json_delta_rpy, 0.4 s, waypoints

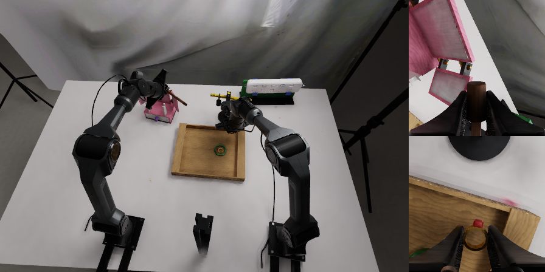R 428 -103 63, 17 6 -98, 23 -97 -1, 23. L 518 187 210, 65 -26 -71, 58 -44 69, 17. Camera -119 -6 930, 51 2 -86, 5 -100 0

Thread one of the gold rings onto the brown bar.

{"right": {"position": {"x": -3.3, "y": 46.4, "z": 37.5}, "rotation": {"roll": 15.9, "pitch": -5.2, "yaw": -15.3}, "grip": 0.00}, "left": {"position": {"x": -0.1, "y": 0.1, "z": 0.2}, "grip": 0.00}}
